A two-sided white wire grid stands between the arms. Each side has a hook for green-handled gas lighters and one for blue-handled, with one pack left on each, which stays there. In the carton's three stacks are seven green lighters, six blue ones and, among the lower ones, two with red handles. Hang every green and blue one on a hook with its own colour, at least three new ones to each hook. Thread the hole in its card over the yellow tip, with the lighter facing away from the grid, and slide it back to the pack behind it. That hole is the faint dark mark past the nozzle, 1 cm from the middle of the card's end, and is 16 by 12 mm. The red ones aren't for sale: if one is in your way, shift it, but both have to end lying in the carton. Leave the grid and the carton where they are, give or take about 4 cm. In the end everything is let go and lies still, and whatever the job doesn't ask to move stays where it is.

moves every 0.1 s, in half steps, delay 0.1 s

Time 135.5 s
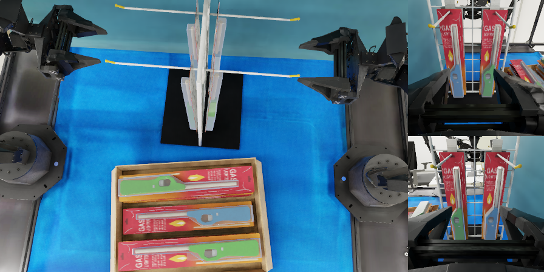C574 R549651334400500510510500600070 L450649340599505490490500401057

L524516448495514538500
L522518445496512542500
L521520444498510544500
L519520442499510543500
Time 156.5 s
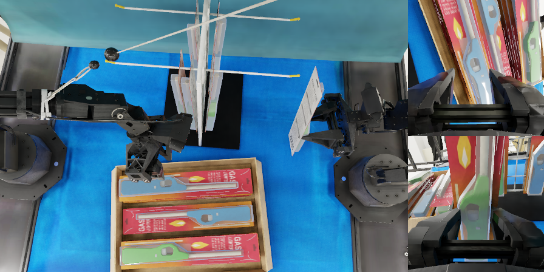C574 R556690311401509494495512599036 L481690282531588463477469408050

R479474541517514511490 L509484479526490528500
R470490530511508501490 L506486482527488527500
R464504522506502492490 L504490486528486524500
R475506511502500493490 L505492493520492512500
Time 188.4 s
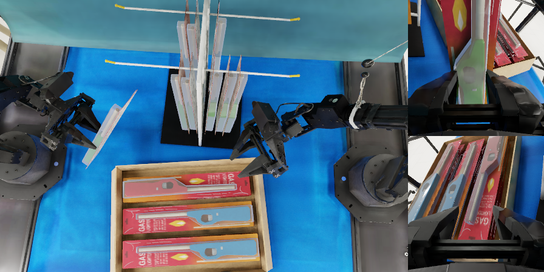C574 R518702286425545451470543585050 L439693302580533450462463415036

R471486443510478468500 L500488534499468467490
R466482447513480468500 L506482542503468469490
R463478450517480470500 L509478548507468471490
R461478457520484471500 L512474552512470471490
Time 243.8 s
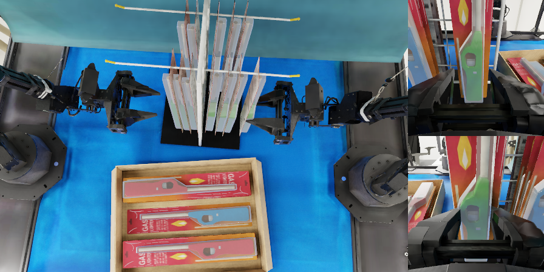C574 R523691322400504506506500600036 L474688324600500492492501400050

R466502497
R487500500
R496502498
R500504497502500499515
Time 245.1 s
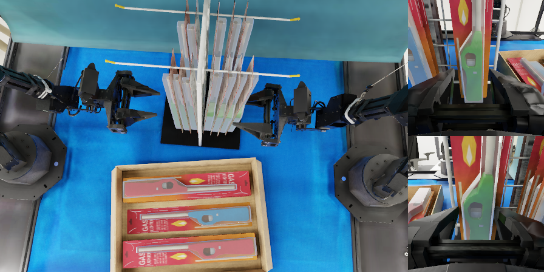C574 R520692321400501507507500600049 L474688324600500492492501400050

R550498492495494494500
R542506473490484485500
R529510463486478477500
R515516459485476473500
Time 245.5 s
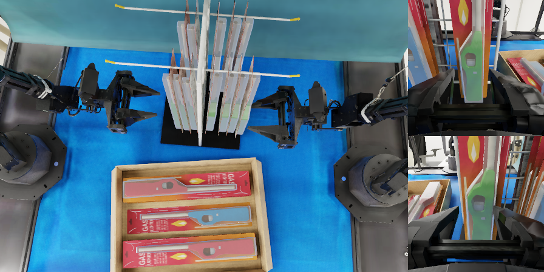C574 R528693317400506500501504600049 L474688324600500492492501400050

R502516456487474469500
R498514457489474468500
R492508457493476467500
R491506455496476467500
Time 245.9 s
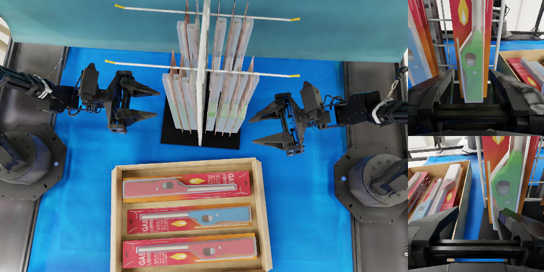C574 R529696309404524484487516598049 L474688324600500492492501400050

R489504452496476467500
R487502453497478466500
R486500452499478464500
R483498452500480466500
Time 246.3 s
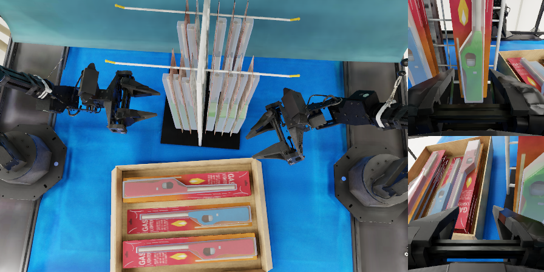C574 R527698297418545466477527593049 L474688324600500492492501400050

R482494450502482465500
R480492449502484465500
R475490451506484466500
R473490452509486467500
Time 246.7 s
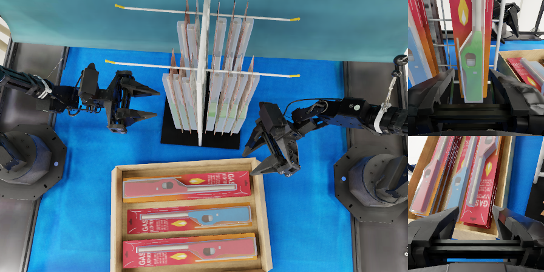C574 R525699288433561457475535590049 L474688324600500492492501400050

R467488454511488467500
R461488457513488468500
R455490459514490467500
R453492459517492467500
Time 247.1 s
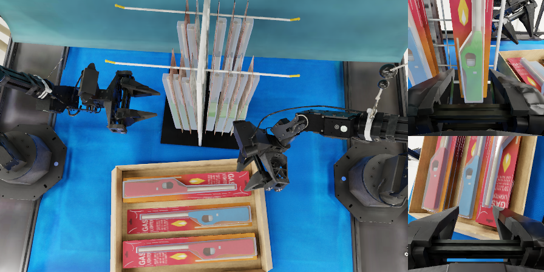C574 R521699278452576456476537590049 L474688324600500492492501400050

R448496460520494468500
R445498460523494468500
R444498464527498470500
R446500467528500471500
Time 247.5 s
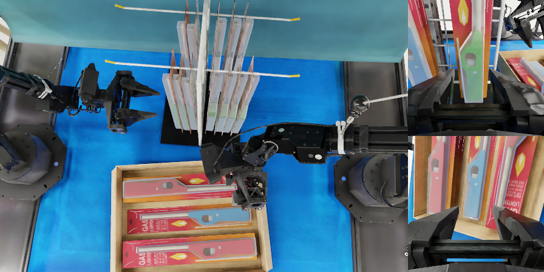C574 R515700270474589463482533593049 L474688324600500492492501400050

R449504470531502474500
R452506470530504477500
R458512472532506479500
R462514477530506483500
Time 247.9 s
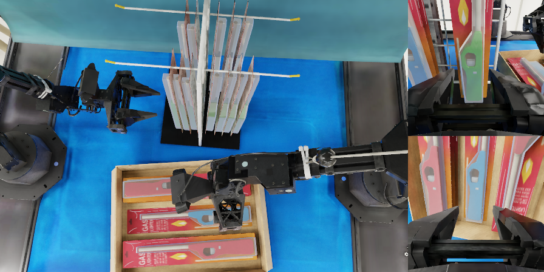C574 R509703264492598480490519598049 L474688324600500492492501400050

R472508485521504490500
R478508492513502497500
R479508497510502502500
R480510498508504504500
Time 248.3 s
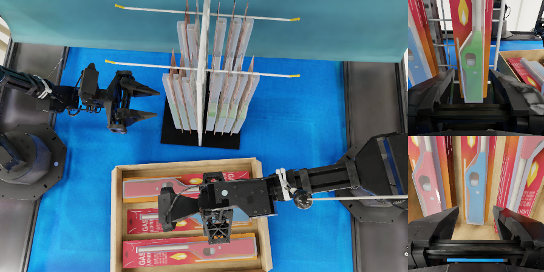C574 R507707261502600492492508599049 L474688324600500492492501400050

R481506495505502503500
R481504495505502503500
R482504497505502503500
R482504497505504503500
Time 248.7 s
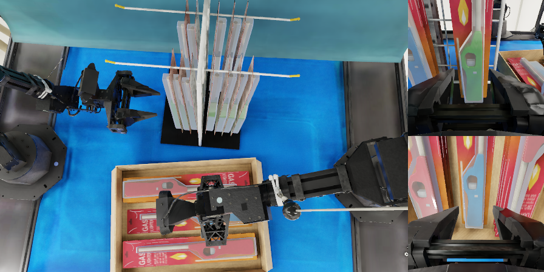C574 R506711261504600497493504600049 L474688324600500492492501400050

R483502496504502505500
R483494498502502506500
R483490498499502506500
R484488500499502506500
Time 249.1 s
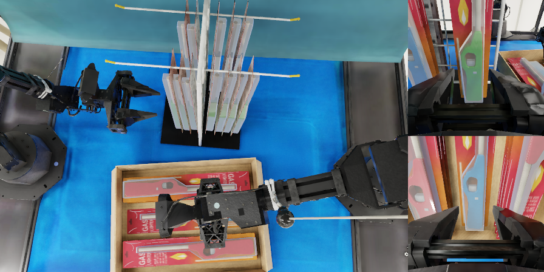C574 R506713260505600499494501600049 L474688324600500492492501400050

R484488500499502506500
R484488500499502506500
R484486500499502508500
R488492502
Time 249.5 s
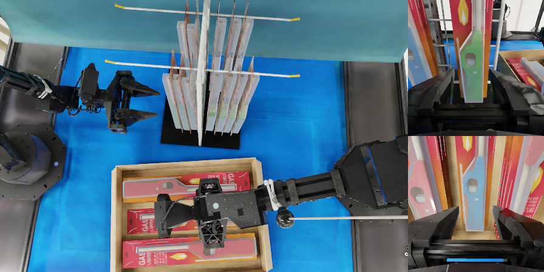C574 R505712260505600499494502600049 L474688324600500492492501400050

R491492502
R494492502
R497494503
R497494500
R497494500
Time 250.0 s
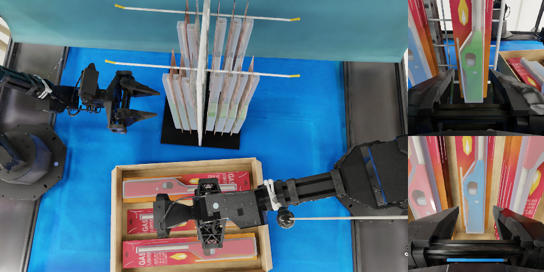C574 R504712260503600499494501600049 L474688324600500492492501400050

R500496500
R500496500
R500494500
hold
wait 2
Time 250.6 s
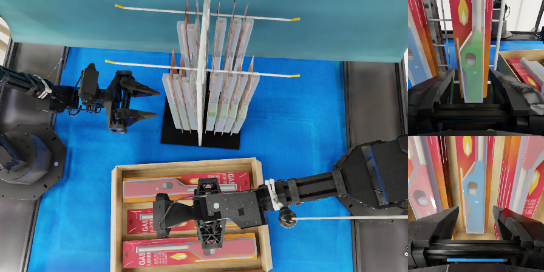C574 R504711260502600499494502600049 L474688324600500492492501400050

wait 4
R499524498
R496546498500500497500
R497564500
R504572502502500493500
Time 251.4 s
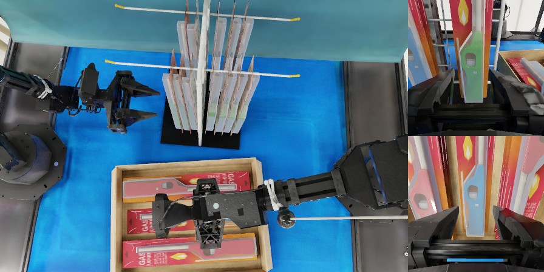C574 R502713260500600498494502600049 L474688324600500492492501400050

R506562501
R506556501
R508552501
R508548501
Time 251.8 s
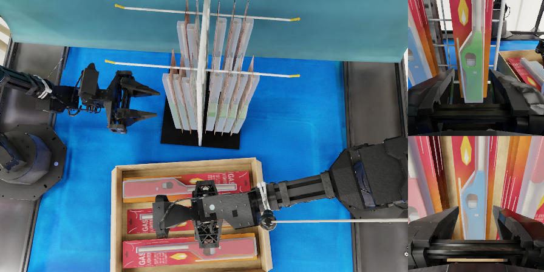C574 R502721260501600499495501600049 L474688324600500492492501400050

R508542501
R508538501
R508538501
R508538501
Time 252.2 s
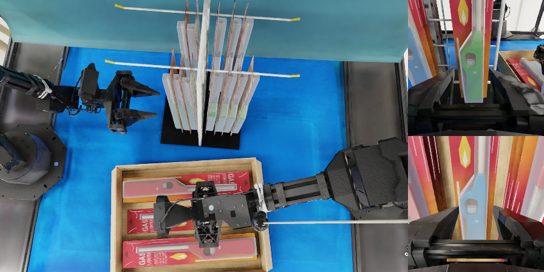C574 R502724260501600499495501600049 L474688324600500492492501400050

R508540501
R510534499
R510526499
R510522499
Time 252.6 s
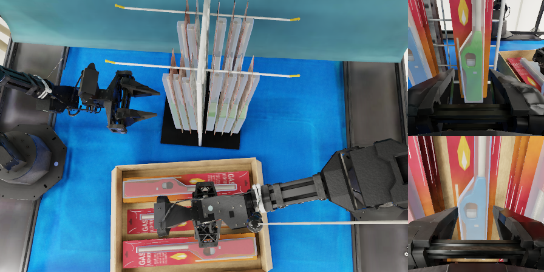C574 R502726260501600499495501600049 L474688324600500492492501400050

R510522499
R510522499
R510522499
R507516499
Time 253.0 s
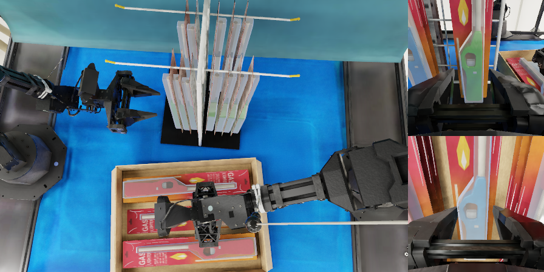C574 R502728260502600499495501600049 L474688324600500492492501400050

R504510499
R503506500
hold
hold
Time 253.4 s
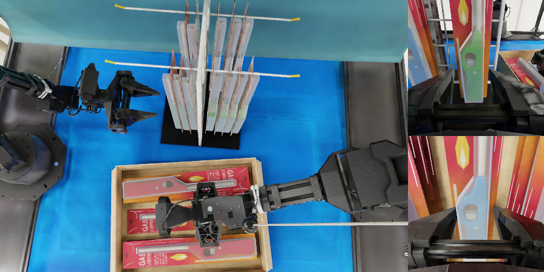C574 R503729260503600499495501600049 L474688324600500492492501400050

hold
hold
R499500498498500501460 L502506483495510507500
R500500500500500500460 L502508465490518513500
R500500500500500500464 L503510451487526519500
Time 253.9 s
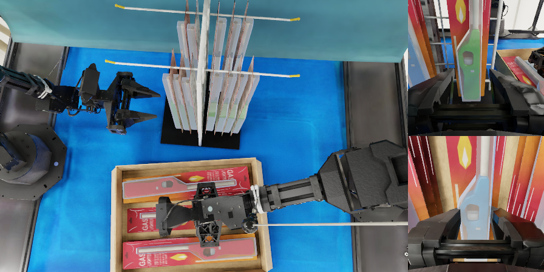C574 R503729260503600499495501600036 L474689322599503489489498401050

R500500500500500500465 L504508442490530522500
R500468500500500500465 L503510438491532523500
R500440500 L504510439492532525500
R497440500 L504504461496520517500
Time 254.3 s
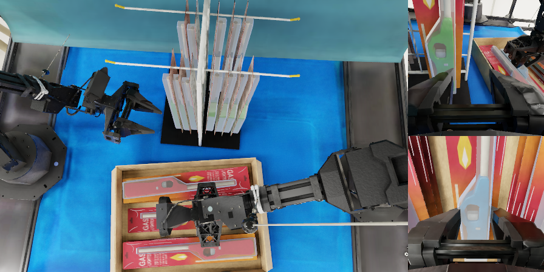C574 R504729260505600499495501600036 L474692312594515471473487405050

R489422499498500507490 L504502468497518515500
R486408499498500507490 L505502465497520518500
R486402499498500507490 L503502463498520517500
R494398505493494511490 L505500462500520518500
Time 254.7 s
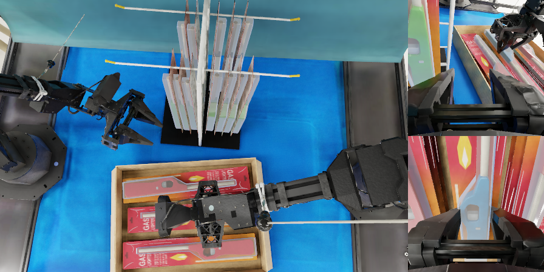C574 R505720260507600499495501600036 L474694305588525459463478409050

R503396513487490513490 L508498462500520518500
R507394518483488514490 L509498464500520518500
R519404531480488514490 L508498462501520520500
R528412537479484515490 L509498461502520522500
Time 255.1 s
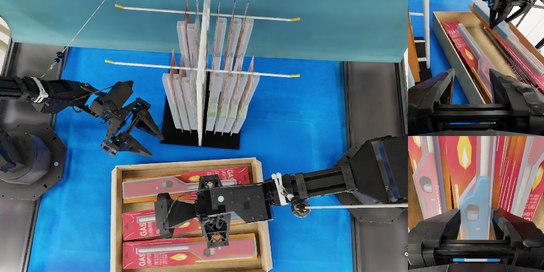C574 R506705260502600493486507599036 L474695297578535448456470415050

R531420537479486515490 L510496465504518520500
R534424537479486518490 L511492467504516520500
R541426536479486518490 L511490467505514522500
R540430535480488520490 L511490467504514520500
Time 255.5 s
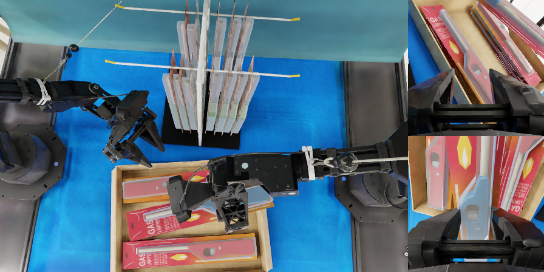C574 R512693266496598481474518595036 L474696290565546440453462420050

R542434538480488520490 L514490470505512522500
R548438538478488521490 L517490473506512523500
R547442541480490520490 L517488473508512522500
R549446543481490524490 L518486477511508522500
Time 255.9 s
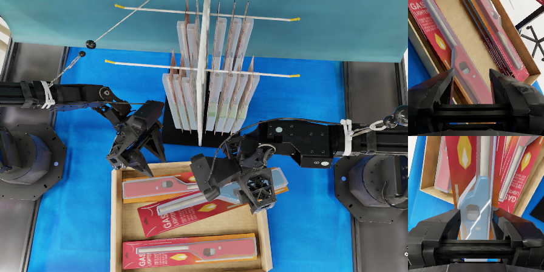C574 R520683272487594468463525590036 L475696284551557435454455424050

R553452544479490525490 L519488479512506524500
R549456540481492524490 L520486483512504521500
R550460544481496524490 L520486486515502521500
R553464544481494527490 L521486488516500523500
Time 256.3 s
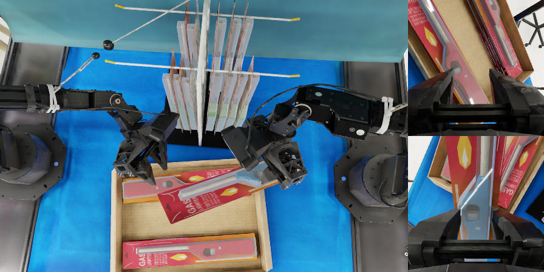C574 R528675279477588458453528584036 L477695279538568437460451422050

R546468542482496525490 L521488490515500521500
R547472544485498528490 L521490490518500521500
R550472547484496531490 L520494493522496523500
R541478539486498527490 L519492495518496516500
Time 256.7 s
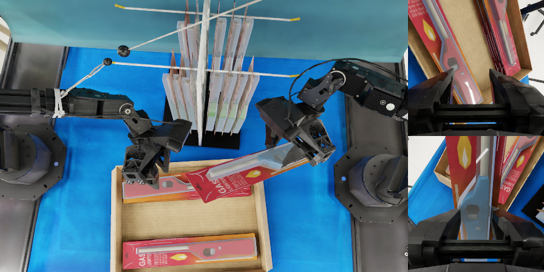C574 R537670287465579449444526579036 L478695277526579445470452417050

R540480542486502530490 L517494496523496515500
R546480545488500536490 L519494497527492519500
R534484537489502527490 L519492497520494512500
R533484540489506530490 L516496497523494512500
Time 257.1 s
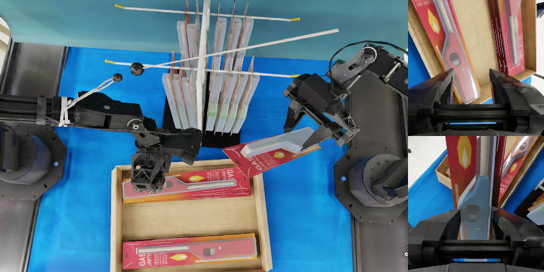C574 R546667294452569445439519577036 L479696276516589457480460411050

R536484543491504539490 L516498500528490515500
R542486556492510543490 L513502500534486516500
R540490560492514543490 L509506495536488515500
R531498562492518543490 L509510498536488512500
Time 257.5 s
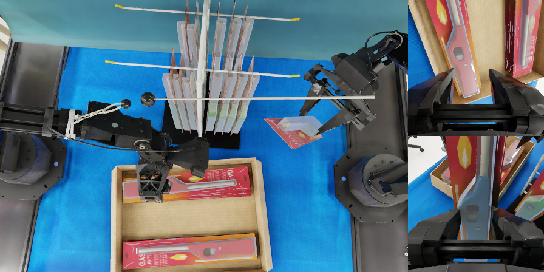C574 R553664302437555446438506578036 L479698276506596474492474404050

R527504566492522543490 L508514501537486510500
R521512571489526540490 L510530502534488506500
R518518574488530539490 L510548502529490504500
R513524575488532536490 L513532503518494500500
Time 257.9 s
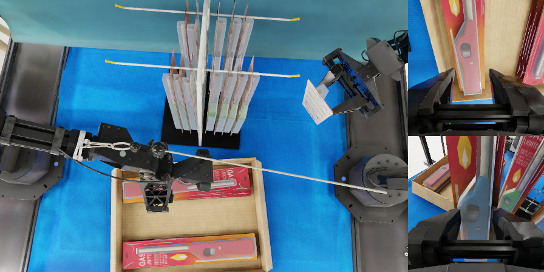C574 R557666314419537454448493585036 L478704276498600495502495400050

R510530578489536533490 L511512501507498496500
R504534580488538529490 L513500500
R501536580486540527490 L511496501
R500538578485540523490 L511496501
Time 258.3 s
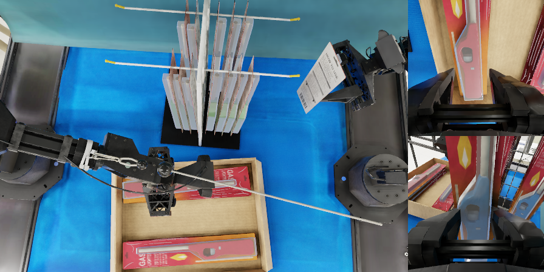C574 R559672328405518473471489595036 L478707276497600500503500400050

R499540577485540520490 L511496501
R496540574484540516490 L508496501
R496540566486536512490 L508496501
R499528545489526509490 L506496501
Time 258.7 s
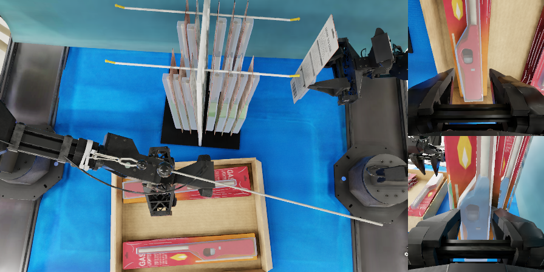C574 R558679341401509494493495600036 L479707276499600500503500400050

R498526535492520506490 L503498500
R496526532493518504490 L504498502
R496526529491518502490 L503498500
R495518519493512504490
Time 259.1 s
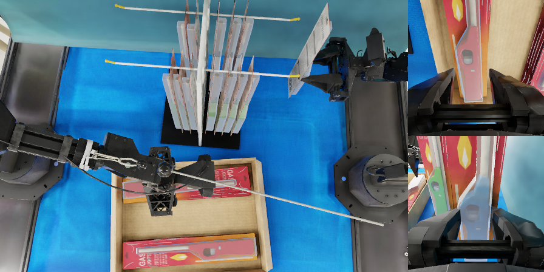C574 R558683346400508503503498600036 L479707276499600500503500400050

R491514511494506502490
R487512506497504500490
R484510506
R485510504497502500490
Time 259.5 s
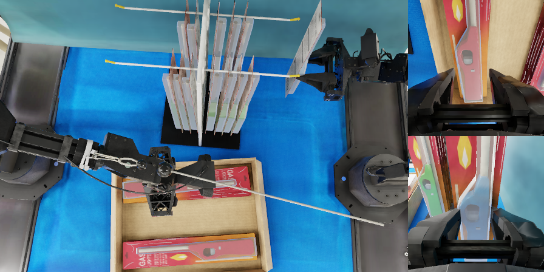C574 R556686348401509507507499600036 L479707276499600500503500400050

R485510504496502498490
R487508506
R490506506
R495502507
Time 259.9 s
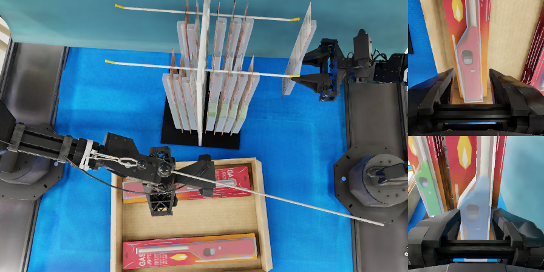C574 R554688348401511507507500600036 L479707276499600500503500400050

R497498505
R499498506
R499498506
R499498506
R499496506
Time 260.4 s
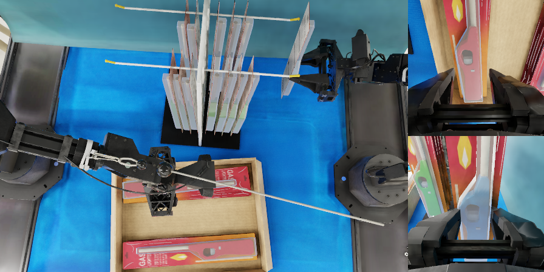C574 R553688349401511508508501600036 L479707276499600500503500400050

R500496503
hold
hold
hold
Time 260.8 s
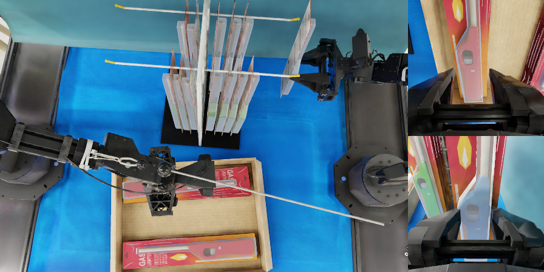C574 R553688349401510508508501600036 L479707276499600500503500400050

R496500501501500494490 L500522503501494502500
R493504501502500490490 L499544506501486502500
R489502499502498490490 L497556505501490502500
R490498501503498495490 L490558506
R492498499 L488550505
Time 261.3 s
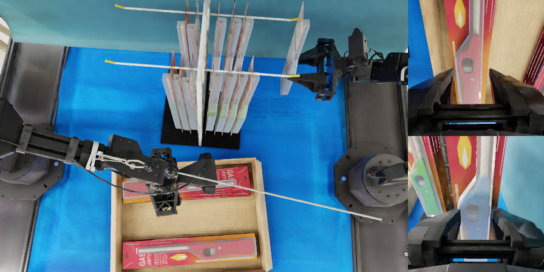C574 R552689349401514507507501600036 L481713277501600500509500400050

R492500499502500496490 L490540503
R488502502 L490532503
R486504502501500494490 L487522503
R486506502 L487516503
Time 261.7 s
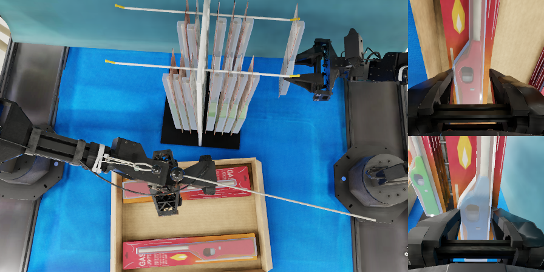C574 R550690349402516507507500600036 L481717277501600500509500400050

R490504501 L487512503
R488502502 L490510503
R486504502 L490510503
R483502501 L487512503
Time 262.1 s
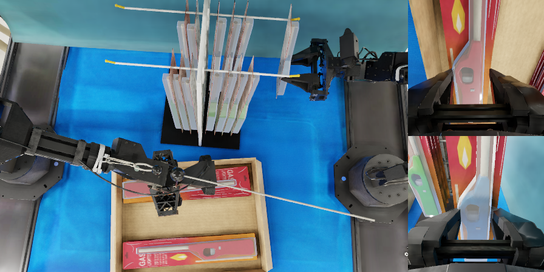C574 R548690349402517507507500600036 L481718277501600500509500400050

R486502502 L488508502
R491500502 L493506501
R497502503
hold
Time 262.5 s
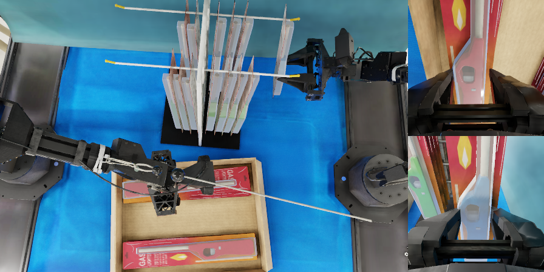C574 R546691349402517507507500600036 L479719277499600501509501400050

hold
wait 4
R470500502501498502490 L500498500500500500460
R439500502501498504490 L502498499500500500460
R435502500501498507490 L500500500500500500464
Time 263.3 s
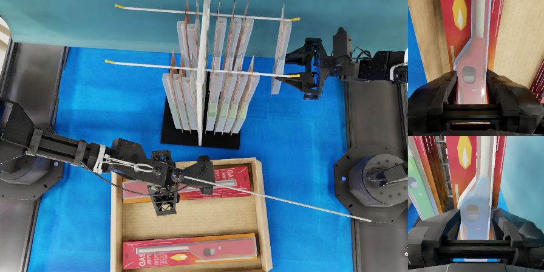C574 R543691350402517507508500600036 L479719277499600501509501400036

R430504501501500510490 L500500500500500500465
R428504508500502513490 L500498500500500500465
R443502506501502510490 L500498500
R439502504502500512490 L500478500
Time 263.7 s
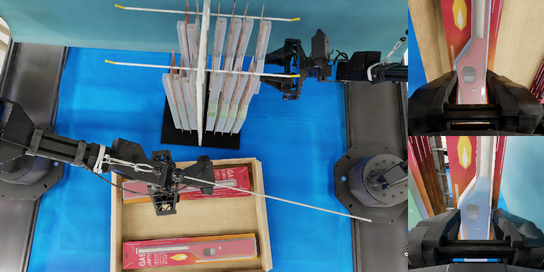C574 R531691350401511507507500600036 L479719277499600501509501400036

R434500508502502514490 L503456500
R447500505501500510490 L506448485
R466500500 L514440467498500494490
R487500500 L518454443498506488490
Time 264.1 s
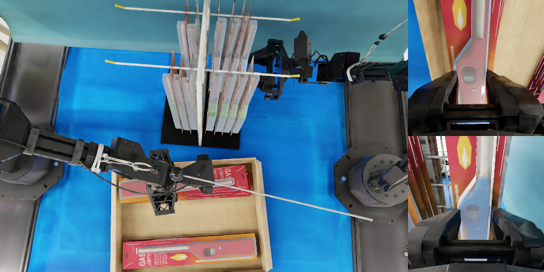C574 R521692351400505507507500600036 L478716277495600501510502401036

L517468423498514488490
R500500500500500500515 L516476413498512488490
R498500501500500500515 L516480413498508491490
R519502497500500500513 L515504427498504494490
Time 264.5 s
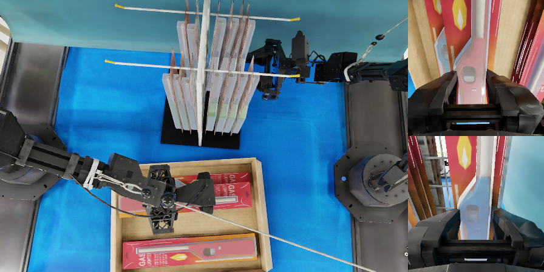C574 R520692352400504508508500600042 L479712265499600501506501400036

R541500497 L512524440
R563498494 L512538464
R574496498 L510538478
R568492498 L509534489
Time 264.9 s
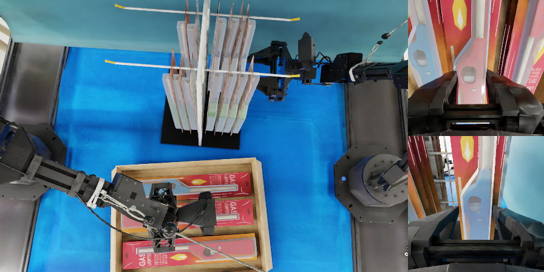C574 R525693351400505507507501600050 L480717257500600501505501400036

R543492495 L502522493
R522492495 L498524494
R510494494 L498526494
R509494495 L498526494
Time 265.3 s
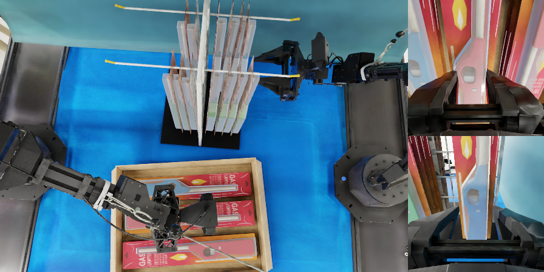C574 R531692351400504507507501600050 L481722257501600500505500400036

R507494499 L501522494
R506498501 L499520496
L499514496
L499514496
